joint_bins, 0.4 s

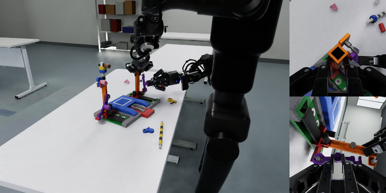R joints 1 -11 46 77 108 6 -17, 403 -90 83, 85 50 -17, 5 24 97, 17. L joints -94 4 34 -74 63 -2 1, 448 -41 148, 39 -57 -72, -82 -58 1, 22. Camera 28 912 470, 34 -85 -40, -93 -37 0

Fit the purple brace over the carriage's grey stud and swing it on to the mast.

129 127 125 137 122 135 144 0 128 128 128 128 128 128 128 0
